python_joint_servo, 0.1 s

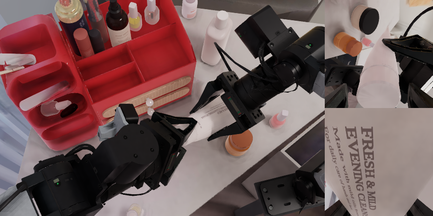R joints 24 68 54 -61 -50 99, 148 -102 183, -16 77 -62, -94 -31 -14, 55. L joints -74 70 53 -17 -6 -111, 121 -52 212, 33 -77 -55, 47 -38 80, 62. Camera -39 24 829, 34 -8 -94, -23 -97 0
right.servo_j([0.418, 1.189, 0.949, -1.073, -0.876, 1.720])
right.gripper.move(0.055)
left.servo_j([-1.288, 1.218, 0.921, -0.293, -0.102, -1.933])
left.gripper.move(0.062)

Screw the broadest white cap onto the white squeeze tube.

right.gripper.move(0.014)
left.servo_j([-1.270, 1.217, 0.915, -0.288, -0.097, -1.920])
left.gripper.move(0.063)
